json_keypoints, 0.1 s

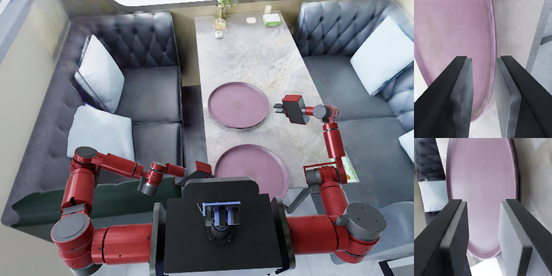R 663 -357 406, 60 60 -53, -30 -45 -84, 20. L 307 14 354, 9 -71 -70, -9 69 -72, 14. Camera -151 31 1366, 56 -1 -83, -5 -100 -2
{"right": {"points": [591.8, -429.4, 469.3, 669.2, -348.0, 422.7, 657.3, -365.9, 388.9]}, "left": {"points": [296.7, 99.3, 437.2, 305.8, 25.8, 341.2, 308.8, 2.0, 365.9]}}

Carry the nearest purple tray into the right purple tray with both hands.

{"right": {"points": [592.0, -429.5, 469.5, 669.3, -348.0, 422.9, 657.4, -366.0, 389.0]}, "left": {"points": [298.0, 100.4, 430.4, 306.7, 27.7, 333.7, 309.9, 3.2, 358.8]}}
